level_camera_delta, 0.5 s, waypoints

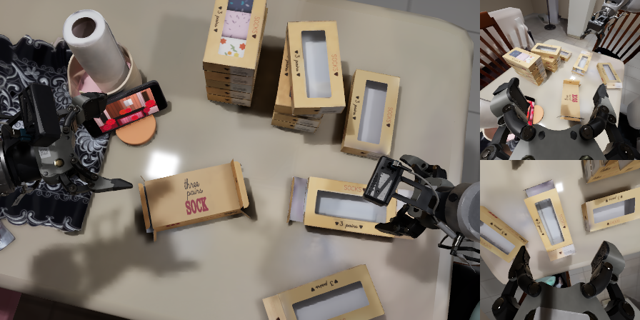R 263 740 127, -37 88 29, 45 -10 89, 121. L -168 589 179, 92 26 31, 32 -1 -95, 121. Camera 884, 0 97 25, 100 0 0

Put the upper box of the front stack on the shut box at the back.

R473531498491477492500 L549503491501517500500
